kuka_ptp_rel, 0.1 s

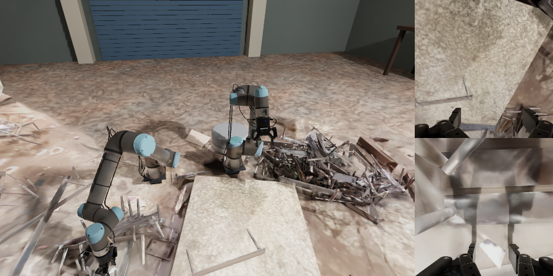R joints 61 -47 88 -131 -90 -95, 662 -523 18, -1 1 -100, -91 41 1, 52. L joints 71 -127 113 -104 -81 -15, 377 360 486, 48 0 -88, 2 100 1, 87. Camera 1375 -144 1206, -84 15 -53, 17 98 0

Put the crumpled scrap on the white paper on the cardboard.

R: PTP_REL {A1 -0.06, A2 0.01, A3 0.24, A4 -0.37, A5 -0.08, A6 0.03}
R: GRIP(51.9)
L: GRIP(87.6)
